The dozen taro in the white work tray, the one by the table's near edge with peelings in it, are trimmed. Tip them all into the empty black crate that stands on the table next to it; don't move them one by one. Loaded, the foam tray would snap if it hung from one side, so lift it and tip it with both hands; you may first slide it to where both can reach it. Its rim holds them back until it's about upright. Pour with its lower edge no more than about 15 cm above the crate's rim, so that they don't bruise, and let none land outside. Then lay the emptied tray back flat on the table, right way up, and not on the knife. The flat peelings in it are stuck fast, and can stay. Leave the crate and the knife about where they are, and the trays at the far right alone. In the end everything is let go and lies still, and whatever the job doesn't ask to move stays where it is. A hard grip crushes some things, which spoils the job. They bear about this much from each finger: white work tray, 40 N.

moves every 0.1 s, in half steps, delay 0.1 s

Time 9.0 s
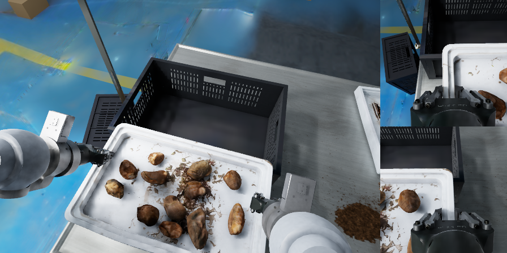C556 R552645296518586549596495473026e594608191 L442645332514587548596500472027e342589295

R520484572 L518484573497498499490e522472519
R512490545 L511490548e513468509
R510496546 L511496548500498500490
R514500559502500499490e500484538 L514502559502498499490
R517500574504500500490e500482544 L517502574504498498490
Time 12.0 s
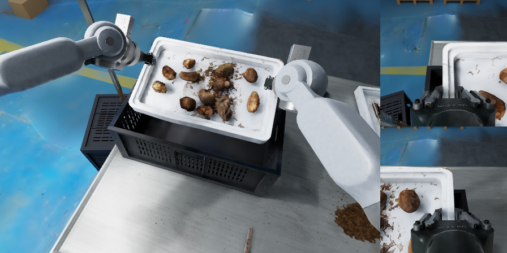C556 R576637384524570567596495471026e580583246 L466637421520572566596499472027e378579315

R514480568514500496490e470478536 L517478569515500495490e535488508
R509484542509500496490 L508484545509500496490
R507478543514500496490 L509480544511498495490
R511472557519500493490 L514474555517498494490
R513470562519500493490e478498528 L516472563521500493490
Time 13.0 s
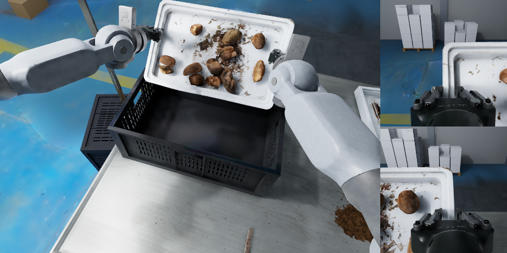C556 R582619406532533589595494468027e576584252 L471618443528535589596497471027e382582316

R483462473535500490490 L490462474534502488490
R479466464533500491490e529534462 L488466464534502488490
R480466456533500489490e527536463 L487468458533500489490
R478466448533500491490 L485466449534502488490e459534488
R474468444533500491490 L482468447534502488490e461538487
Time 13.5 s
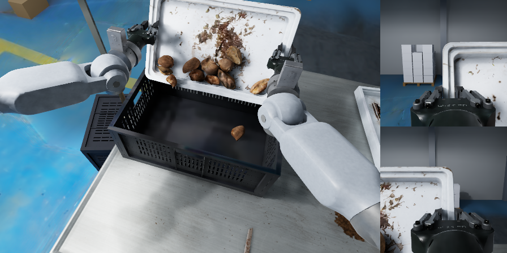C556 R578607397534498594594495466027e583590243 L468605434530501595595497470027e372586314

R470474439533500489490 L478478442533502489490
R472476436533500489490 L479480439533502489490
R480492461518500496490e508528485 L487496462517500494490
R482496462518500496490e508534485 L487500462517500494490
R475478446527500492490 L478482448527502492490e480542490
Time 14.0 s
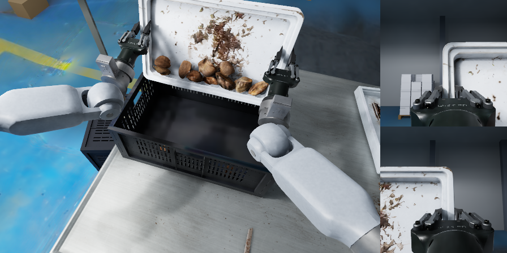C556 R573600383533471590593495464027e586596238 L463598421530474592595497469027e365593311

R477494455520500495490 L482498457519502493490e477546489
R477494455519500493490e504538485 L482500457517500494490
R474480444525500493490e504550480 L479486446524500491490
R478490453520500495490 L483494453521502493490e483546486
R477492451518500496490 L481496454519502493490e481556482
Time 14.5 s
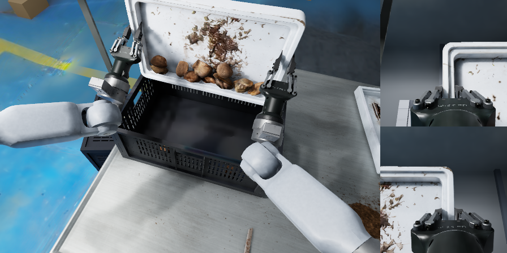C556 R567597370531451582593496462026e587605234 L458595408528454584594497467027e362601309

R473478442523498494490 L477484445523502492490
R477484445522498494490e500554476 L480490448521502493490
R477484447522500494490e498564472 L482490447521500493490e488546484
R479478441523500494490 L480484443523500492490e485556478
R477480447520500495490 L480486448519500493490
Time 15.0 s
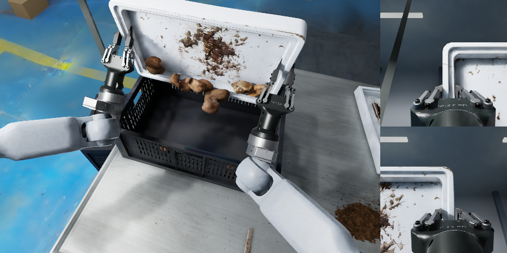C556 R562591355527433569592497461026e587614229 L453589394524435572594497465027e358612305

R485490467512500497490e495542480 L488498468511500495490
R488490475510498498490e493550479 L490496474509500496490e492536484
R491490471510498498490 L492498473510500498490e493544479
R490492474508500498490 L490500474508500498490
R490494478508500498490e491534486 L493500479507500497490
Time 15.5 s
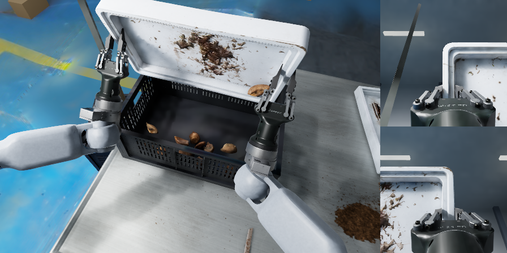C556 R559588347524425561592498461026e586622225 L450585385522426564594497465027e356620301

R490494483506500499490e489540485 L492502484
R494498487504500500490 L495506489504500498490e496534482
R493498490 L495504489e495540480
R494498492503498501490 L496506491502500499490
R494498492504498500490e489532490 L496504491504500500490
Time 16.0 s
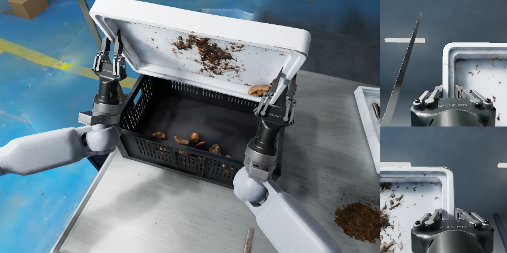C556 R558586343523422558592498461026e585627223 L449584382520423561593497465027e356626299

R494496492e488538488 L496504491
R497502493503500501490 L497508493503500501490e498526486
R496500495 L498508496e498526486
L498512501
R497502503 L501510502
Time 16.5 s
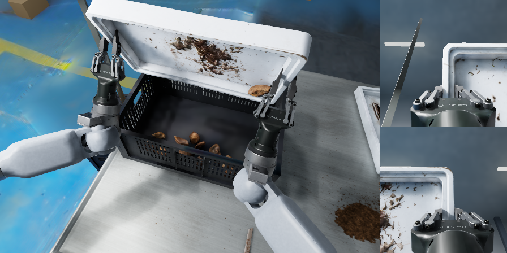C556 R557586341522420555592498462026e584631221 L448583380520421558593497464027e356629297

R497502503 L501510502
R497502503 L501510502
L500510500
L500508500
L500506500
L502504499
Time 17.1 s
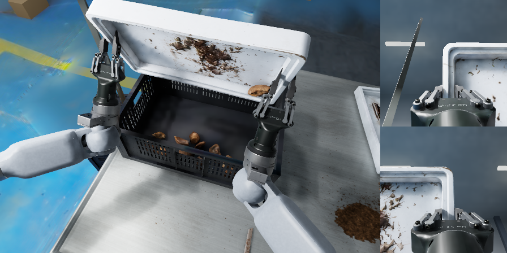C556 R557586342522420556592499462026e583632221 L448584380520421559593497464027e356630296

L502504499
L502504499
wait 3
R494496483508498498490 L494498478507498497490
R491494467515496495490 L486494456515496495490
R488498455519496493490 L484496441519496493490
R484498452521496493490e480548481 L481498440518496492490e504558465
R488502459517498494490e475554479 L484500450515498493490e507564462
R491506467512498497490 L486502460511500495490
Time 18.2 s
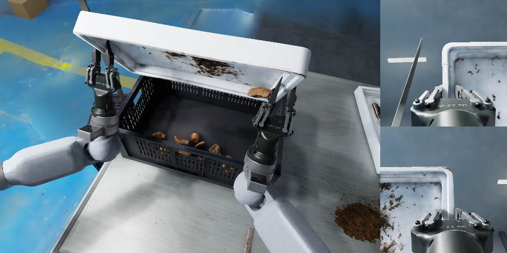C556 R554585332516411543593499464027e581637219 L444585367514413547595498468027e356637292

R491504471510498498490 L488498466511500495490
R491504476508498498490e486526489 L489498472508500494490e507534477
R493504481506498499490e495510494 L493498479506500495490e510538473
R494506483506498499490 L492500484
R492502488 L492496488504500498490
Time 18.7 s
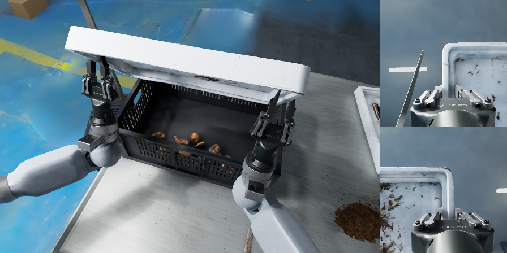C556 R553586326516408536593502464027e580640217 L442585359512409540595498467027e357645286

R491500491503498497490e517464514 L490496489505498497490
R491500491505498496490 L492496488e505512491
R493502490 L494498492504500498490e503506497
R494502492503498497490 L492498493503500497490
R494502492 L497494493e502500499
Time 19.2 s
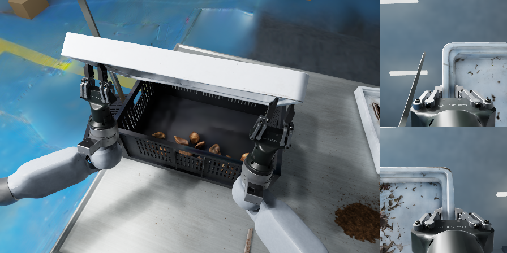C556 R552586323514407533594501465027e583634220 L441586356511408538595498468027e357646285

R497502497 L497494499
R497504499 L498496501
R497504499 L498494501
R497504499 L497494499
R497502499 L497494499
L498496501
L498496501
L498496501
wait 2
R499504503490500502490 L499502503491500504490
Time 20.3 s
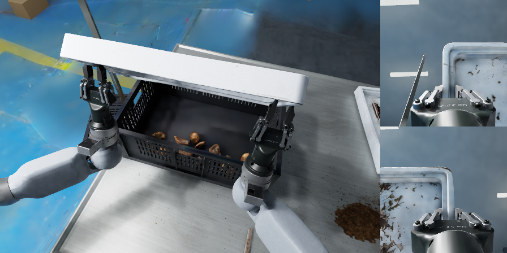C556 R552586323513407533594501465027e584633218 L441585356510408537595497468027e356646285

R500506504480500505490 L499506503481500507490
R501508502473500508490e512500446 L502510499473500508490e459490468
R503510501467500511490e510504436 L504514498467500511490e457490465
R503512497466500513490 L503512497466502512490
R503510497466500513490 L502510495466502512490
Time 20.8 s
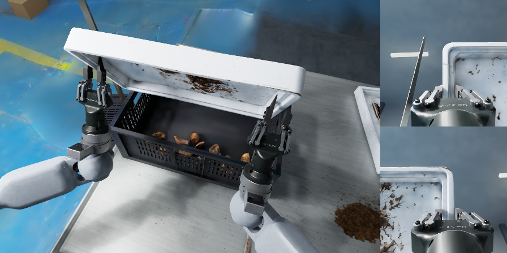C556 R551590325520420556594499465026e586631209 L441588359517421559595497469027e348641280

R501510497464500512490 L502514495463502511490
R501510497464500512490e512476446 L502516495463502511490e460466476
R502510495466500512490e510480449 L503514492463502511490e464468479
R502510495466500512490 L502514490465502510490
R501510493466502512490 L500514491465502510490
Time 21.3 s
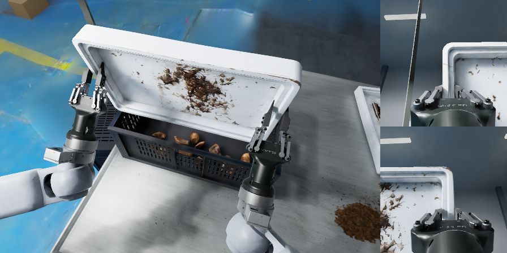C556 R552595325527446580594497466026e590624198 L441592360524448582595497470027e338632276

R499508494466502512490 L500512491466500512490
R499508494466500512490 L499512489466500512490
R499508494467500511490 L499512489467502509490
R498508492469500510490 L499514489467502509490
R500510491467500511490 L499516487467500511490e493482499
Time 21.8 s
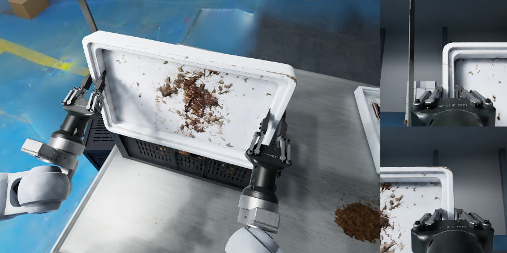C556 R551601325531478592594496467026e592616192 L441598360528480594596496471027e332622275

R499512489467502511490e502488490 L498516486466500512490e496488502
R497512488467502509490e502496499 L496518486466500512490
R497516488467500511490 L495520485467500511490
R497518488467500511490 L494522483467500511490
R496520486467500511490 L494524483467502511490
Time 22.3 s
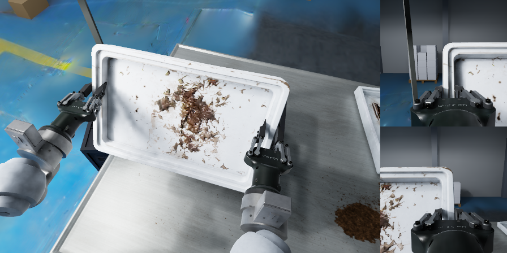C556 R550608322532514594595495469026e593612192 L440607358528516595596497472027e333619277

R496518486469500510490 L494522483467500511490
R493524485468500508490 L492528482467500511490e518496529
R493530485467502509490 L492532484467500509490
R492538484466500512490 L491538480465500510490
R492540482466500512490 L490540478465500510490e511472528
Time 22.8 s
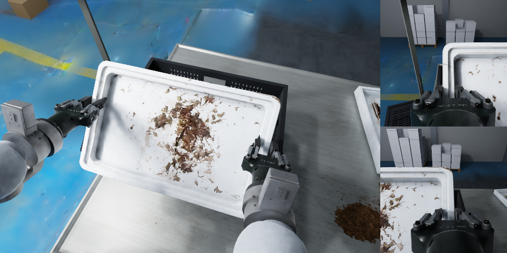C556 R548618318529546584595494470026e594610198 L438617354525548584596498473027e336616283

R492544477466500512490 L488546475466500512490e494438516
R489548476466500512490e504470527 L487550473466500512490
R488554470467500511490e504464518 L486556469466500512490
R488558468467500509490 L484560466466500512490
R492540477478500506490 L489540476477500506490
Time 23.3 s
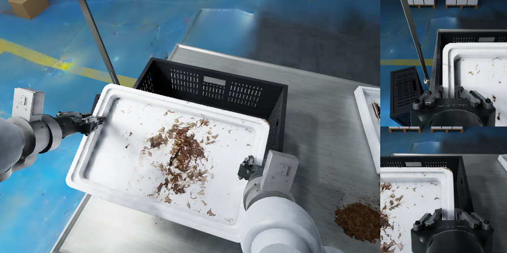C556 R545632310523572565596495472026e594605204 L435632346519574564596499473027e335604286

R492536477480500505490 L488538475481500507490
R488550464473500508490e504456500 L487550462475500507490
R491546467475502507490 L488544466477500506490
R489538461483502506490 L487538462483500506490
R484540450486500504490 L484540450486500504490
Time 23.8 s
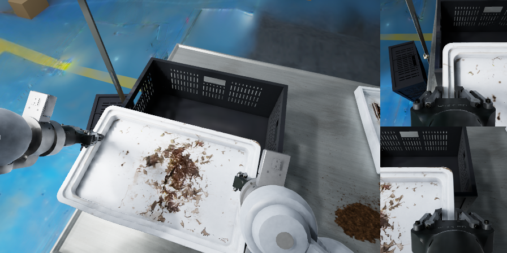C556 R542642303519584551596495472026e595598204 L432642339514585550596499474027e334598285

R484546441485500505490 L481544440485500505490
R489530461490500502490e502480481 L488528459490500502490
R495540476494500501490e501482482 L493538475496500502490
R496556478 L494556478
R492574468 L492572468495502503490e487498482
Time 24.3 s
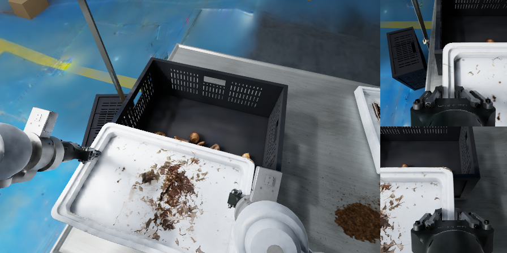C556 R539653294518587546596495473026e595597200 L430653330513588545597499474027e332597282

R494550477 L494546477e492492488
R499550487 L496548486
R501562497e500504496 L500560496
R499582489e499508498 L497580488
R500554491 L498552490
